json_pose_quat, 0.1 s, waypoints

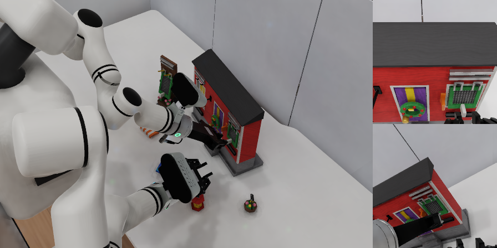R 303 -160 161, 86 21 -46, -5 -87 -50, 22. L 408 -96 140, 72 -15 -68, -20 -98 0, 20. Camera -104 -627 989, 41 54 -73, 80 -60 0
{"right": {"position": [0.303, -0.160, 0.161], "rotation": [0.211, -0.841, 0.151, -0.475], "gripper": 0.022}, "left": {"position": [0.408, -0.096, 0.140], "rotation": [0.041, 0.913, -0.090, 0.396], "gripper": 0.020}}

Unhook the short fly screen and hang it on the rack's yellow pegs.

{"right": {"position": [0.303, -0.161, 0.161], "rotation": [0.212, -0.841, 0.151, -0.474]}, "left": {"position": [0.418, -0.099, 0.128], "rotation": [0.039, 0.913, -0.091, 0.395]}}
